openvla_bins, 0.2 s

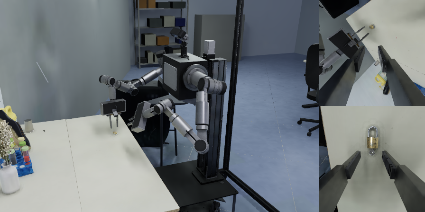R -301 133 1981, 0 94 34, -87 17 -46, 38. L -174 93 1736, -55 25 80, -20 88 -42, 24. Base. Head 0 52. Camera 854, 0 -94 -34

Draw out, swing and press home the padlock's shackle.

127 115 121 127 128 129 105 128 128 128 128 128 128 68 128 128 128 128 128
